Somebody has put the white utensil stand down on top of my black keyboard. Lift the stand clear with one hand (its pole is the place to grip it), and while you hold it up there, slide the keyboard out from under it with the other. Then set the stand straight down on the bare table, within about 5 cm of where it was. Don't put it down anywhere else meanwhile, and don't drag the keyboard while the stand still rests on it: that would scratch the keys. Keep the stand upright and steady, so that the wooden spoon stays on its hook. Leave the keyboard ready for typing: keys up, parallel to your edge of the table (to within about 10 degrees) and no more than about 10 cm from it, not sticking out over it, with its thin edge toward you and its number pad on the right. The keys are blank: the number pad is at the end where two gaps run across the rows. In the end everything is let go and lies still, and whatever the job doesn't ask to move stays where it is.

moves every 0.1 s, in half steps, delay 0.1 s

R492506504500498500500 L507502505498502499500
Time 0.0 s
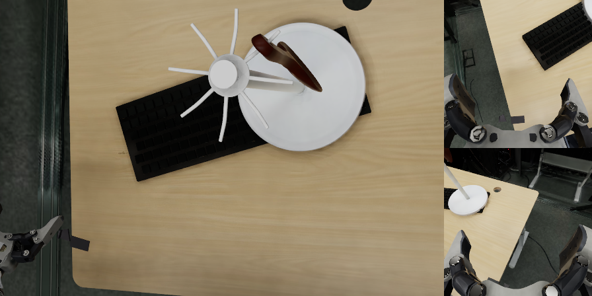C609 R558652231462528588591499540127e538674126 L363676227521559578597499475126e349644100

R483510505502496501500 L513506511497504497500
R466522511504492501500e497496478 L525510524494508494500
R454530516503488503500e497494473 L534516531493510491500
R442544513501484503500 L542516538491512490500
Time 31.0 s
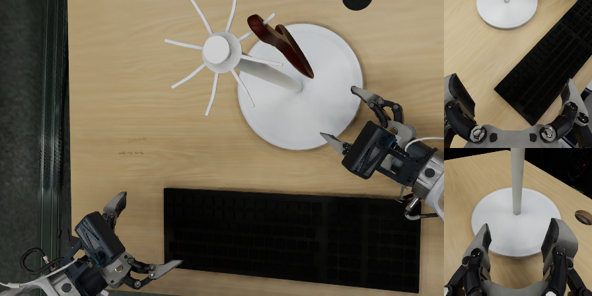C609 R480702261418517555555495584076e551666153 L417685219560557555568500426127e336642119

R542478472501500498507e547468476
R541474468501498498512
R547466464500500500511
R544470473500500500511
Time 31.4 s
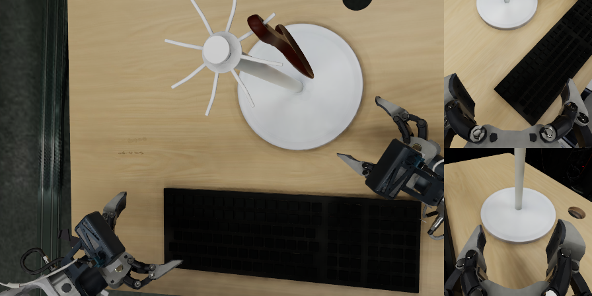C609 R488696255418517554554495584091e559661148 L417685219560557555568500426127e336642119

R529482478500500500505
R513492488
R504498495
hold
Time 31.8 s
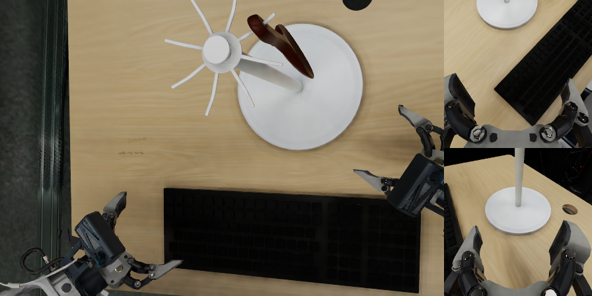C609 R493692251418517554554495584098e564656144 L417685219560557555568500426127e336642119

hold
hold
hold
hold
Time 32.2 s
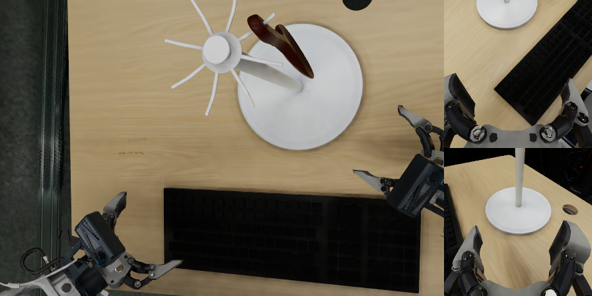C609 R493692251418517554554495584098e564656144 L417685219560557555568500426127e336642119

hold
hold
hold
hold
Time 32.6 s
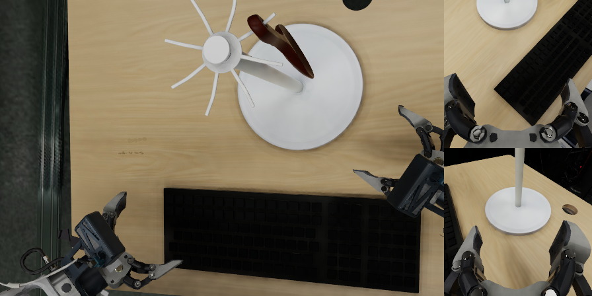C609 R493692251418517555555495584098e564656144 L417685219560557555568500426127e336642119

hold
hold
hold
hold
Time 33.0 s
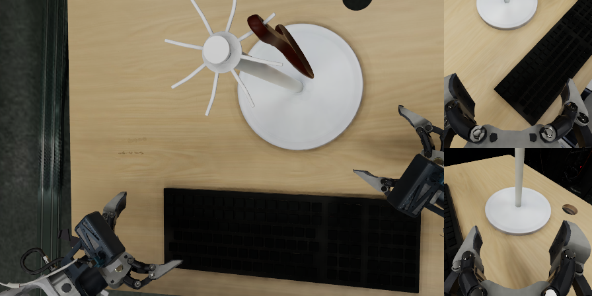C609 R493692251418517555555495584098e564656144 L417685219560557555568500426127e336642119

done
